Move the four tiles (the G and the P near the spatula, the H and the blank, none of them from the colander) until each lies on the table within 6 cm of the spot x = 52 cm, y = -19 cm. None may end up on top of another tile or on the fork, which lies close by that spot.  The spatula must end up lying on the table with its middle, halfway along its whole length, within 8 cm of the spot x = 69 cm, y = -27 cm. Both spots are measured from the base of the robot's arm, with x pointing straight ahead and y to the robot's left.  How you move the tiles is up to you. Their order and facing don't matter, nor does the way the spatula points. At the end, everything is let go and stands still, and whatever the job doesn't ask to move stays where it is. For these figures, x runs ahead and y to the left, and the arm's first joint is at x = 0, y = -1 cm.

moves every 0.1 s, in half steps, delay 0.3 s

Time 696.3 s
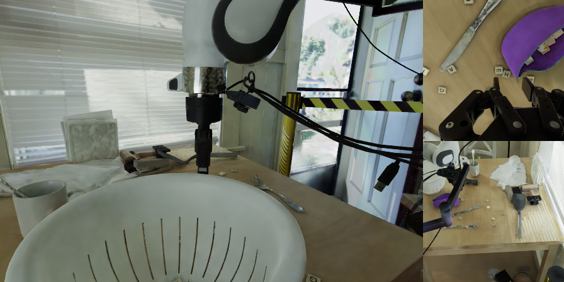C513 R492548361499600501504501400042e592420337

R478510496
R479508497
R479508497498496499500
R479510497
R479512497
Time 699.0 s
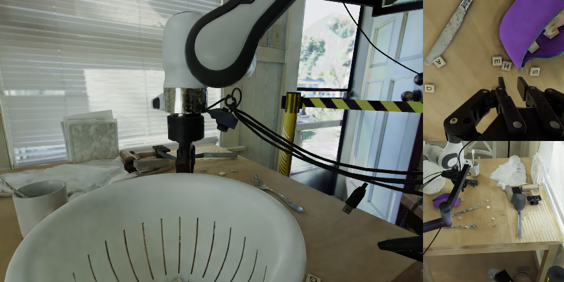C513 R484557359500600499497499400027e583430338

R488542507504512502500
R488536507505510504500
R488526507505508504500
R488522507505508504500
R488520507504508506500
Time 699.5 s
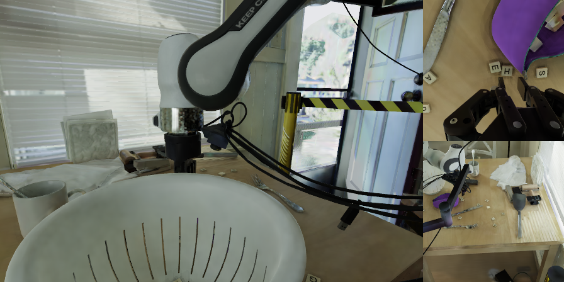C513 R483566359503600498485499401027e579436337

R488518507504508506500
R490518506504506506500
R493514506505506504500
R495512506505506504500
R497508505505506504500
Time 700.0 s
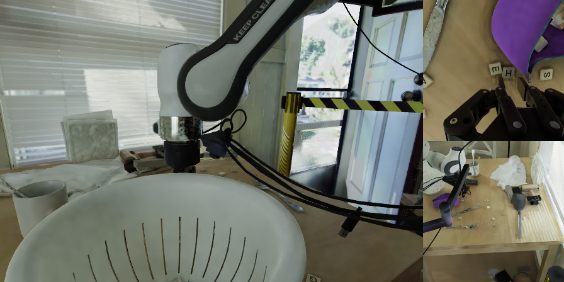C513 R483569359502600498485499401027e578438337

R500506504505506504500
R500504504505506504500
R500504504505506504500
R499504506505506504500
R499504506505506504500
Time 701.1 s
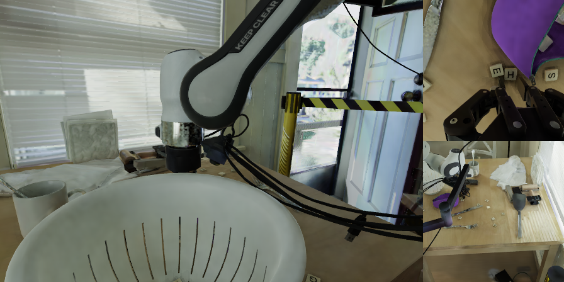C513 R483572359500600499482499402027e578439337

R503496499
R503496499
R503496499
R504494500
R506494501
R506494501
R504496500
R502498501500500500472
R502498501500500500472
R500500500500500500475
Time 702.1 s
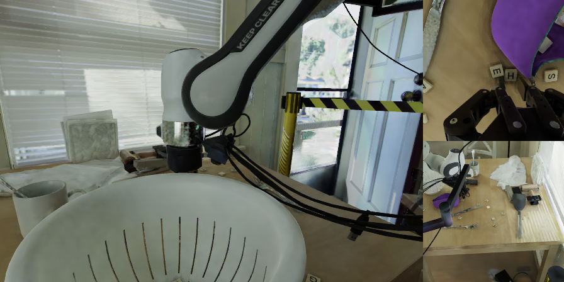C513 R483571359500600500481500402027e578439337

R500500500500500500483
R499500502500500500483
R499500502500500500483
R496482503
R496466505
R508446530500498500490
R525434556
R547442573499488497490
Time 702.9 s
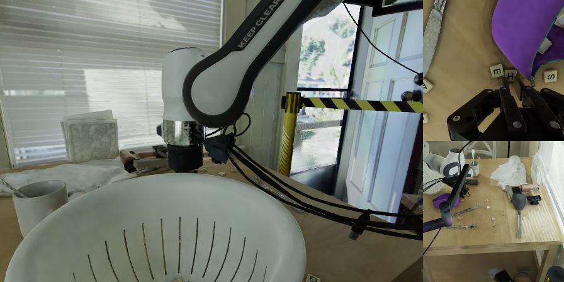C513 R483571360500600500482500402017e579438337

R565452579497476496490
R574464577496468494490
R560478550495474496490
R559484543495468496490
R559486543495462497490
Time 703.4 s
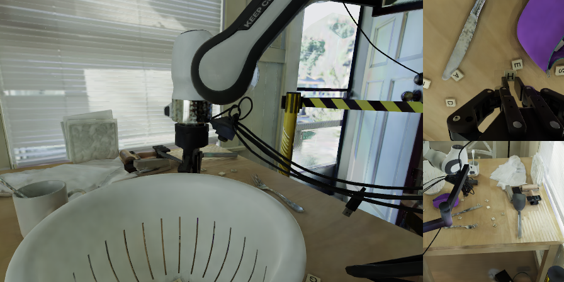C513 R487561371498600502485502401017e583432340

R556488542495460497490
R559490552496456500490
R561492558496454500490
R552494549497458501490
R554496550496456503490
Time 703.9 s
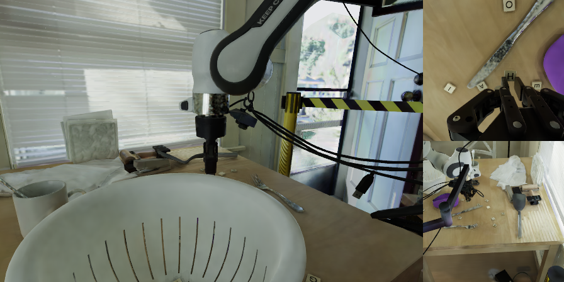C513 R498559382501600501504501400017e588426345

R556498551496454503490
R548500543496458503490
R552504549496458503490
R553510551496458503490
R549510547496462503490
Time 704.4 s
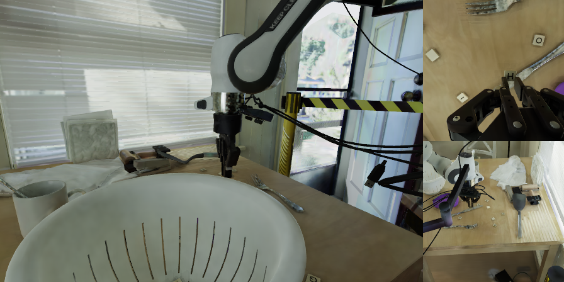C513 R509558393501600501528501404017e594423351

R542520542496470503490
R532524535496476503490
R523524526498482504490
R508528515498486504490
R498532508498490504490
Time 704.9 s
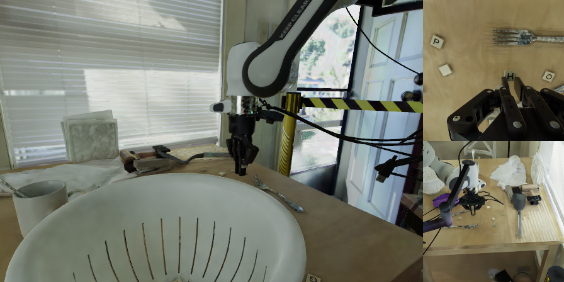C513 R520561403502600501546500411017e598422356

R490534502496492503490
R488534503496494503490
R487534505496494503490
R485528508498494504490
R484526510
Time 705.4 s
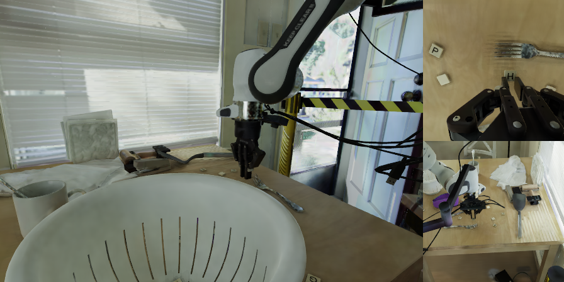C513 R524565404501600501550500413017e598422357

R484522510
R484522510
R484522510
R484520510
R484516510
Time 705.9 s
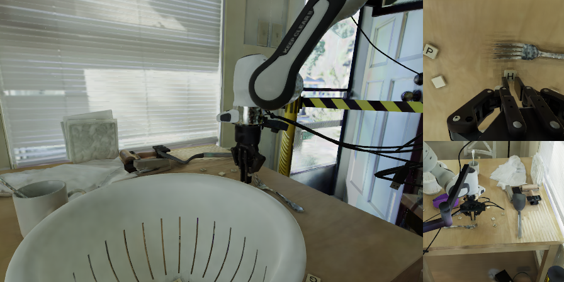C513 R524567404501600501550500413017e597424358

R484514510
R484512510
R484512510
R487510509
R490506506
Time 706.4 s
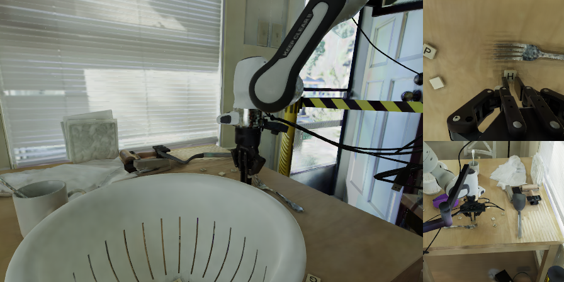C513 R524569404501600501551500414017e596425359

R495502502
hold
R500498496
R502496496
R504496497
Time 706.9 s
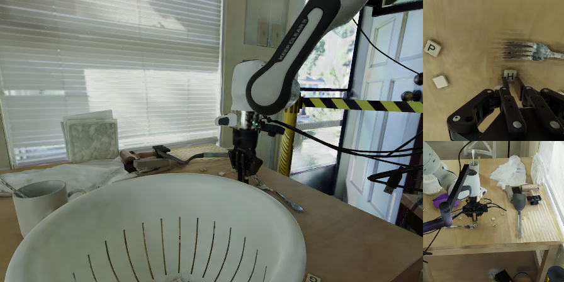C513 R522571406500600500552500415017e596427360

R504496497
R504496497
R504498497
R504498497
R504498497
R504498497498502499515
R504498497499502497515
R504498497501502498515
R504498497501500498507
R503480499
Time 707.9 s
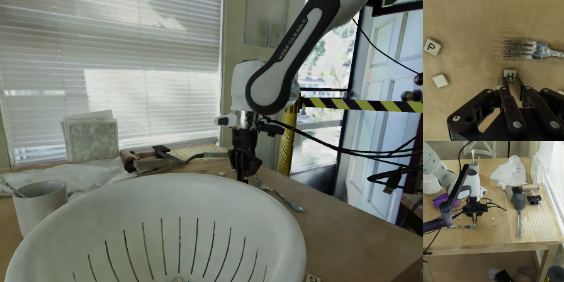C513 R521571405500600500552500415020e595427360

R502464501
R488448525501490498510
R473436549501482498511
R459450573501472498508
R453468591501466498500
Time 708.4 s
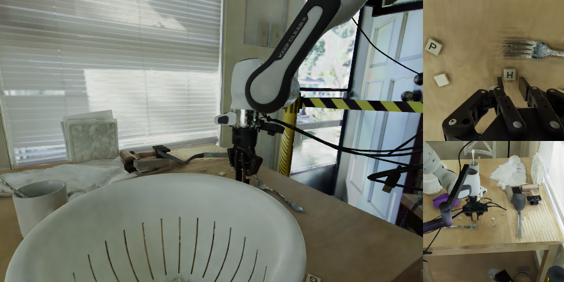C513 R521570405500600500552500415031e596426360

R450490596501464498500
R447516594501464498500
R447536585499468497500
R450544574499472497500
R456550561500480500500
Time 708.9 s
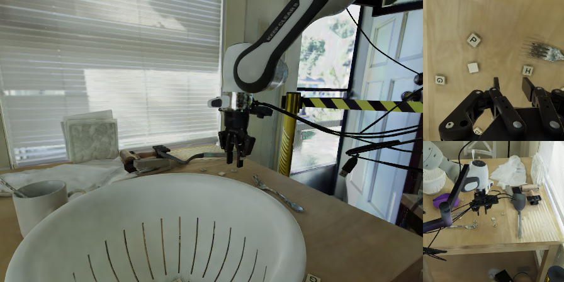C513 R515558417500600500565500424042e597427362

R464550549500486500500
R472546540501490498500
R480534528501492498500
R485530522
R490528517
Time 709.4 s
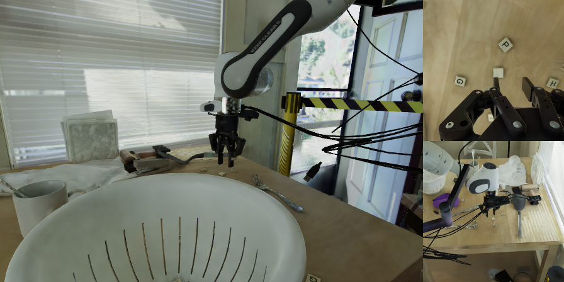C513 R509564427500600499574500433042e593436369

R493528514
R493530514
R493530514
R493528514
R493526514
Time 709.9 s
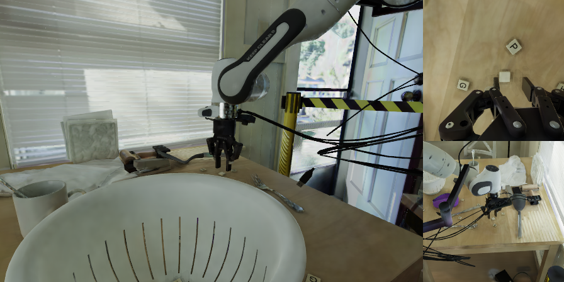C513 R508567428500600499575499434042e591441370

R493522514
R493518514
R493516514
R493514514
R494512513
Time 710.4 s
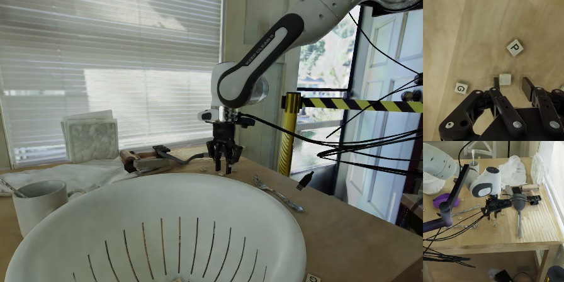C513 R508570428501600499575499434042e591443371

R494510508
R496506505
R496502500
R498498499
hold
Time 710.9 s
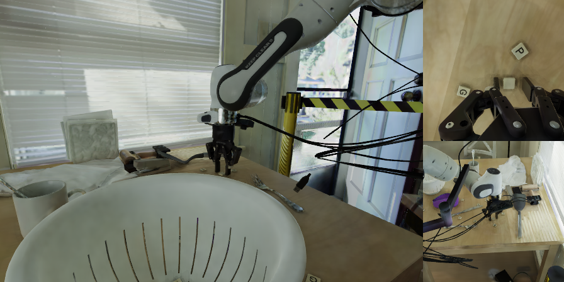C513 R507572430501600499576499435042e591444372

hold
hold
hold
R503498499500502500460
R503498499500502500460
R503498499500502500461
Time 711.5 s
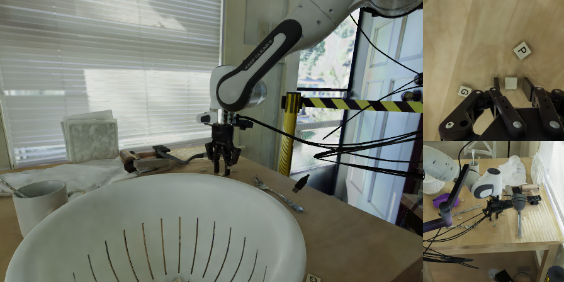C513 R507572430500600499576499435042e590445372

R503498499500502500471
R503498499500502500480
R503498499500502500483
R504484497500502500483
R504468497500500500483
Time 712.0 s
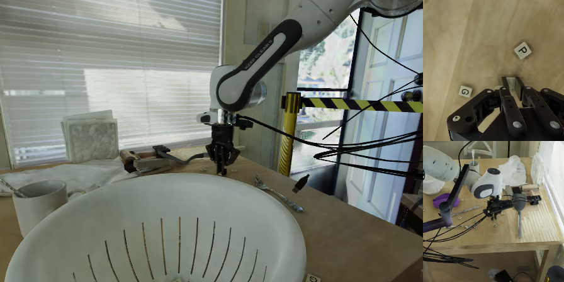C513 R507572430500600500576500435017e590445372

R512444479500498500490
R523424460500494500490
R539428432499488497490
R550436413499482497490
R557450403499478497490
R560468400501476498490
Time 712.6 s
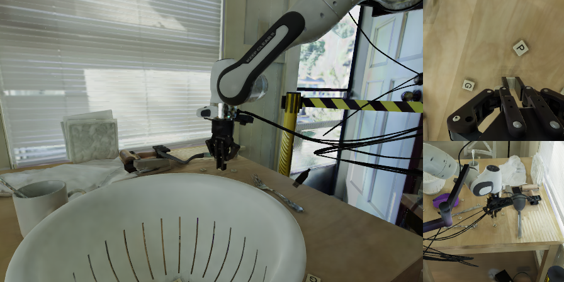C513 R506566429499600500577501436017e592441371

R564480397501476498490
R565488400501476498490
R561502403501476498490
R556508414501480498490
R547510429503484499490
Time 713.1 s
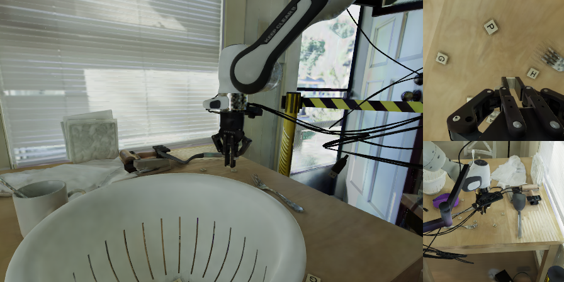C513 R512559416499600499583500444017e597428365

R536518451503488499490
R526524468502492501490
R518522480
R510522489
R504522495
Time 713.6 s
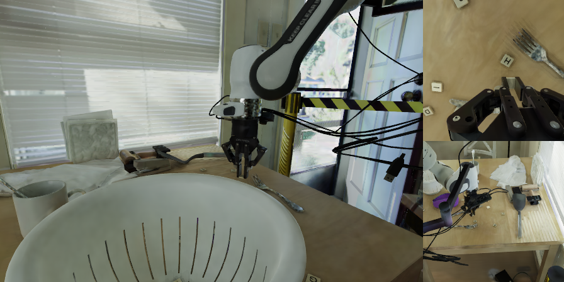C513 R521563400500600499588499453017e601422360

R500520500
R499524502
R496526503
R498524504
R497522505
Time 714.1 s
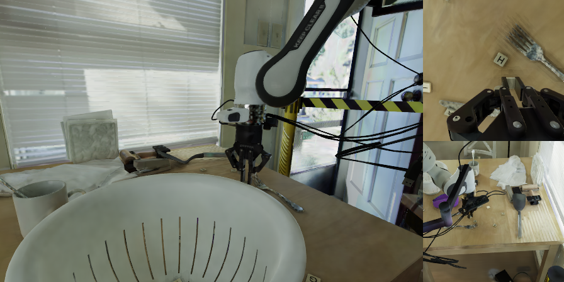C513 R523566398500600499589500454017e600422360

R497520505
R495518506
R495514506
R495512506
R495508506
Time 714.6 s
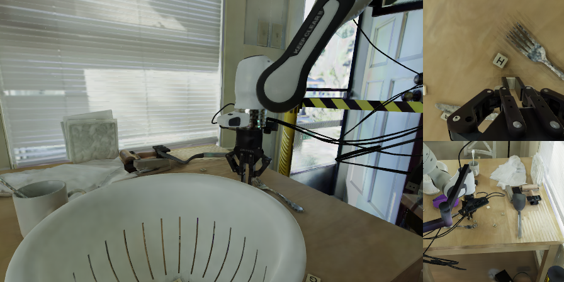C513 R523569398500600499589500454017e599423361

R495508506
R495508506
R495508506
R495506506
R493506506
R494502504
R494502504
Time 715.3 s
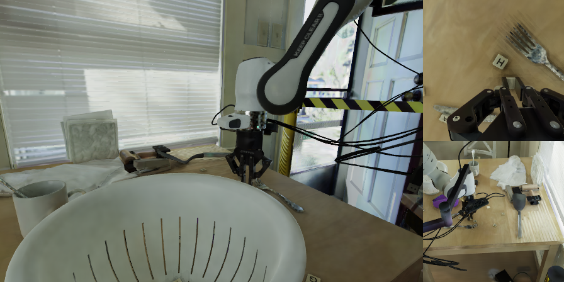C513 R523570398500600499589500454017e599424361

hold
hold
hold
hold
hold
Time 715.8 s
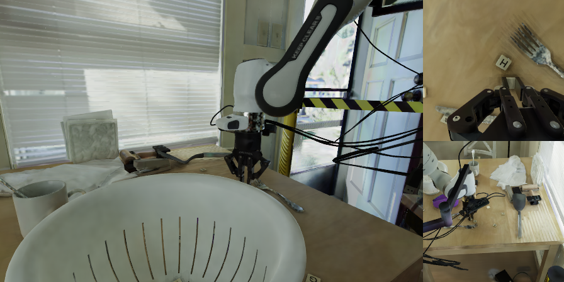C513 R522571398500600500589500455017e598425361

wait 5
R503498499501500498514
R503498499501500498514
R503498499501500498514
R504498497499502497507
R500482500
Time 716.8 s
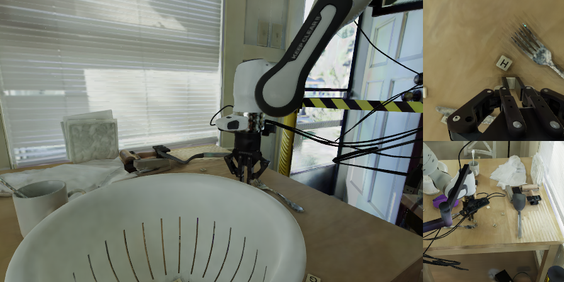C513 R522571399500600500589500455021e598425362

R499466502
R480452524500508500511
R465444541500516500511
R467452542499518502508
R458464551497524501500
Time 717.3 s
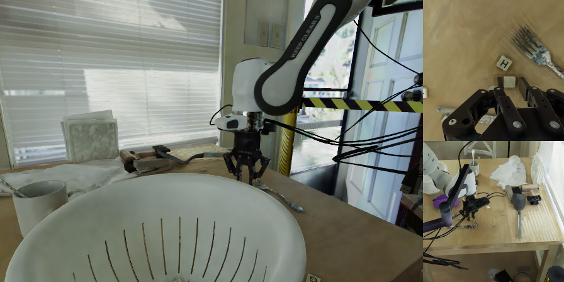C513 R522570399501600500589499455033e598425361

R453476558496530500500
R443484566495534502500
R433496572495536502500
R428506574495536502500
R425512575495536502500
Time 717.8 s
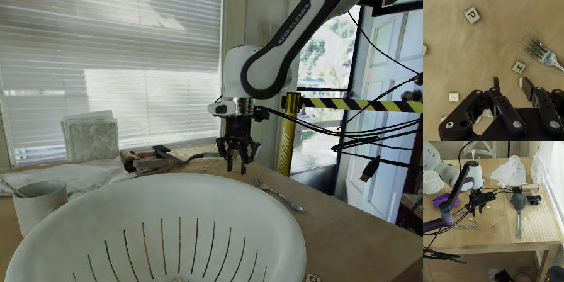C513 R516561409501600502583500444042e598425362

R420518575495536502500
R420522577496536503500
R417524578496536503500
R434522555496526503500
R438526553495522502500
